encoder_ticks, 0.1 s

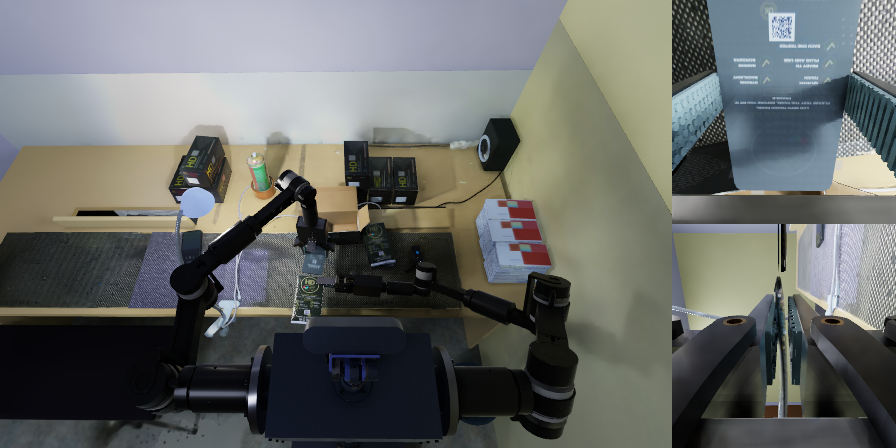R joints -42 63 -69 4 -43 136, 384 93 136, 9 100 -1, 0 -1 -100, 6. L joints -1 89 -44 89 -90 -34, 494 116 139, 0 -1 -100, 16 99 -1, 73. Camera -106 18 1300, 53 2 -85, 1 -100 -2
1575,2761,1258,2098,1554,3592,6,2040,3058,1544,3065,1020,1663,73

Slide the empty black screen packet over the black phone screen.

1575,2761,1258,2098,1554,3592,5,2040,3054,1534,3066,1018,1656,69
